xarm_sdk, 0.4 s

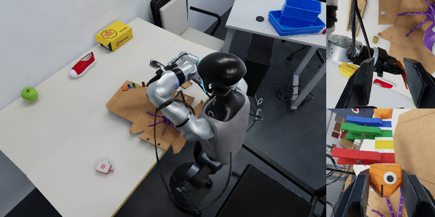R 366 -10 149, 29 90 -32, 39 -42 -82, 34. L 229 -60 250, 38 -22 -90, -27 90 -33, 37. Camera -145 516 958, 37 -46 -81, -78 -63 0
right.set_servo_cartesian([366.4, -9.8, 148.7, -111.4, -28.3, -7.4])
right.set_gripper_position(358)
left.set_servo_cartesian([229.2, -59.7, 250.5, -159.8, 16.7, -157.3])
left.set_gripper_position(396)

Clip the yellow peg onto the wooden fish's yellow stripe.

right.set_servo_cartesian([366.7, -9.8, 148.9, -111.5, -28.4, -7.4])
right.set_gripper_position(207)
left.set_servo_cartesian([212.9, -65.2, 210.9, -166.7, 8.1, -163.9])
left.set_gripper_position(406)
